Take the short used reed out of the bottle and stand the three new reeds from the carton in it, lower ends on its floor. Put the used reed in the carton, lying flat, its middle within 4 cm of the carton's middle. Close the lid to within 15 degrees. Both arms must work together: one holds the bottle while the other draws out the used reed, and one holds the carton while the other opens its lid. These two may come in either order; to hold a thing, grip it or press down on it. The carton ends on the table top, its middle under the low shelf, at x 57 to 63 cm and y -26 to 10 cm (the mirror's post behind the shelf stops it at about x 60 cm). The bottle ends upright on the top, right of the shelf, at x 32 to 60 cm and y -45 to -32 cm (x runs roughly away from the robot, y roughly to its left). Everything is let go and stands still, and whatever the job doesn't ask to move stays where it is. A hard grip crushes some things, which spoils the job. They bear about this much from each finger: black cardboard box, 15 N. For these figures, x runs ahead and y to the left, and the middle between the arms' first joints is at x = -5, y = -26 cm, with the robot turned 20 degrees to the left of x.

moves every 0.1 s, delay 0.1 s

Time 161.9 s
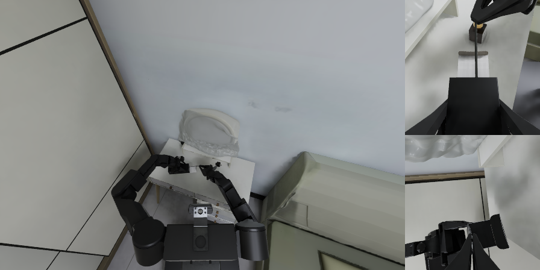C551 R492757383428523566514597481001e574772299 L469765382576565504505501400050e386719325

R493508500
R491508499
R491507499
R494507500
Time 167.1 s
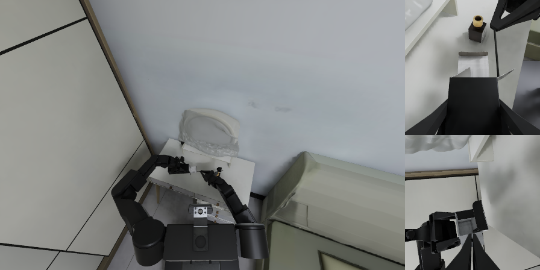C551 R495763375428525565516597480001e577774290 L469765382575566504505501400050e386720325

R504496497
R504496497
R504496497
R504496497
R504498498
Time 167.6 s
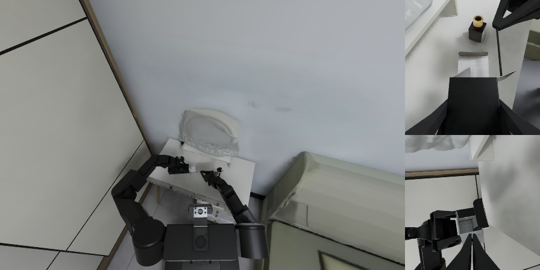C551 R495763375428524565515597481001e577774290 L469765382575566504505501400050e386720325

R502499499
hold
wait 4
R506498506
R511497511
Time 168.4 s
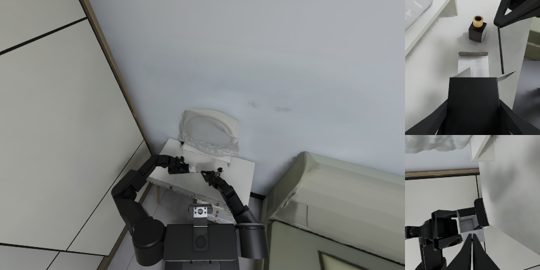C551 R496762374428524565515597481001e578774289 L469765382575566504505501400050e386719325

R511497512
R507499514501501501499 L500501500499501506500
R504498516 L499501500499501511500
R505500518500502501499 L501500499500501511500
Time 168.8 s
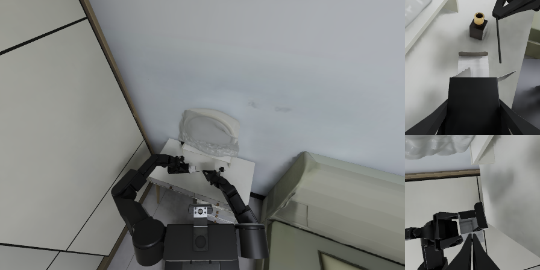C551 R499762376428523565513597480001e580773289 L467765383572570504506500400050e386718325

R503498514 L505503495499502506500
R500499512500501501499 L504506493499503506500
R498499512500501502499 L504505495498502508500
R498499514500501503499 L506502496499502508500
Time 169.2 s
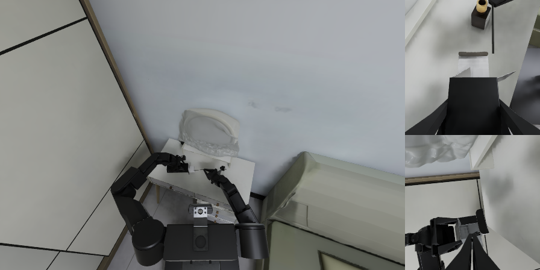C551 R501763379429523566512597480001e579773290 L466765383563577504506500400050e386715327

R496498514500501503499 L507502496500503508500
R495498513 L506504495499503507500
R495497510 L505504495498502511500
R496496508 L505504496498502516500
